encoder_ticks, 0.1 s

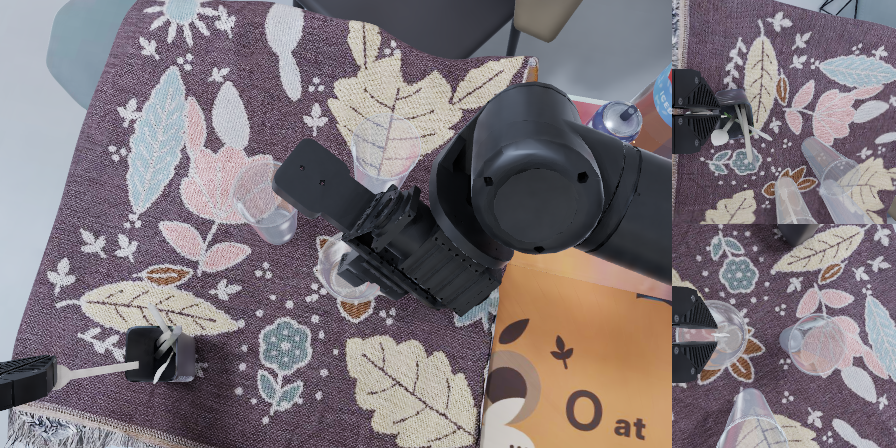R joints -103 -30 88 -107 -145 71 -46, 352 5 229, 10 22 -97, 91 -41 0, 12. L joints 97 31 121 -152 160 65 29, 167 294 267, 35 -26 -90, 7 -95 30, 4. Camera 206 3 923, 24 5 -97, 19 -98 0
881,1703,3052,833,396,2861,1523,12,3149,2405,3422,319,3872,2791,2378,4

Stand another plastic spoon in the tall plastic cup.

866,1705,3064,832,398,2857,1538,12,3176,2400,3495,355,3931,2818,2383,0
